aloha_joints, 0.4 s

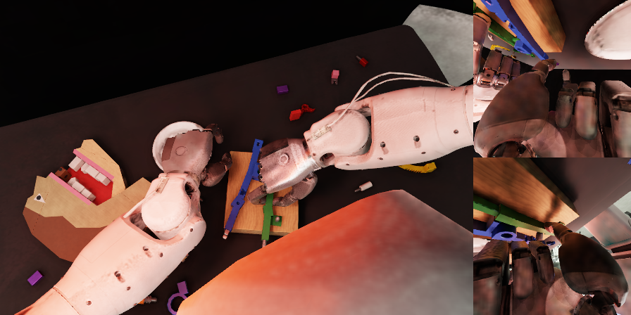R joints 94 -37 -42 91 -108 -23 20, 343 -73 54, -16 22 -96, -54 -83 -10, 11, tips -47 -84 192, -46 -103 194, -28 -77 96, -8 -81 89, 9 -88 81. L joints 64 -37 -2 92 -104 -17 -30, 479 -24 84, 23 -50 -84, 97 7 23, 23, tips -51 77 194, -50 108 194, -29 79 95, -10 81 92, 9 87 82. Camera 186 62 801, 34 -14 -93, -37 -93 0
[1.122, -0.643, -0.043, 1.602, -1.808, -0.300, -0.517, 0.24, -0.051, 0.077, 0.194, -0.050, 0.108, 0.194, -0.029, 0.079, 0.095, -0.010, 0.081, 0.092, 0.009, 0.087, 0.082, 1.647, -0.639, -0.729, 1.583, -1.891, -0.407, 0.349, 0.11, -0.047, -0.084, 0.192, -0.046, -0.103, 0.194, -0.028, -0.077, 0.096, -0.008, -0.081, 0.089, 0.009, -0.088, 0.081]

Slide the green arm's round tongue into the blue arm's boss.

[1.122, -0.643, -0.043, 1.602, -1.808, -0.300, -0.517, 0.26, -0.051, 0.077, 0.194, -0.050, 0.107, 0.193, -0.029, 0.079, 0.095, -0.010, 0.081, 0.092, 0.009, 0.087, 0.082, 1.643, -0.626, -0.725, 1.571, -1.886, -0.406, 0.352, 0.00, -0.047, -0.084, 0.193, -0.046, -0.103, 0.195, -0.028, -0.077, 0.096, -0.008, -0.081, 0.089, 0.009, -0.088, 0.081]
